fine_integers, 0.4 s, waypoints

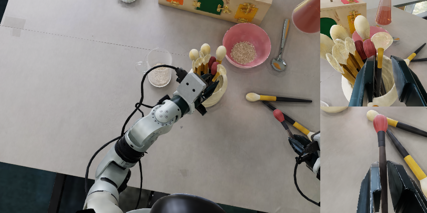R 307 -246 59, 56 59 -59, 64 -75 -14, 9. L 382 -1 137, 80 -54 -25, -54 -84 6, 21. Camera 91 54 908, 24 6 -97, 25 -97 0
30716,-24625,5888,-23478,-7697,-11085,925,38220,-140,13732,21365,-5803,16238,2105

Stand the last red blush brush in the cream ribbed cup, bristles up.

29324,-17158,8503,-20857,-7042,-15098,0,32712,2311,16334,20698,-5383,15341,2094
